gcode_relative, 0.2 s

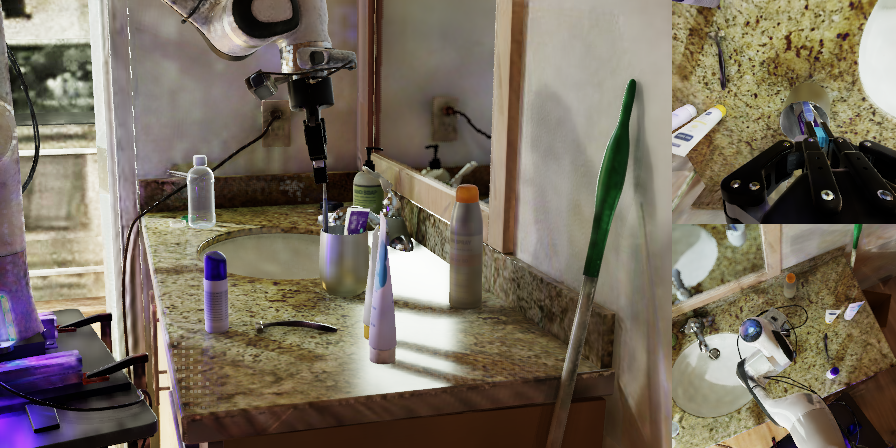R 516 -135 198, 1 -24 -97, 47 86 -21, 11. Camera -118 -1457 450, 44 87 -22, 89 -45 0

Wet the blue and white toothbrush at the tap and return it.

G91 G1 X1.2 Y2.6 Z44.6 A0.0 B0.0 C0.0 S0.0
